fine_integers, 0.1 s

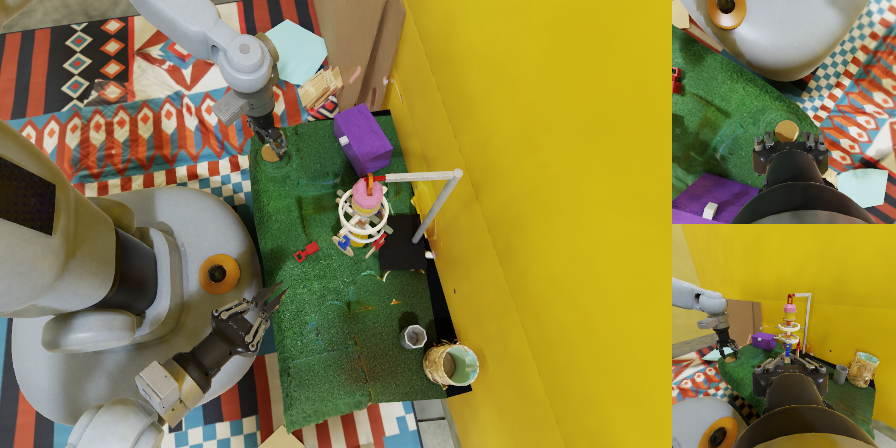R 355 -113 212, 74 58 -34, 62 -78 0, 13. L 362 284 6, 0 0 -100, -55 83 0, 68. Camera 422 -247 848, 7 34 -94, 98 -19 0
35458,-11314,21167,-21732,-7592,-15250,1261,36156,28412,635,-9079,30050,-7,6773

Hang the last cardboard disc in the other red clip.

35459,-11314,21168,-21740,-7580,-15268,1278,36044,28307,654,-9081,30068,2,5094
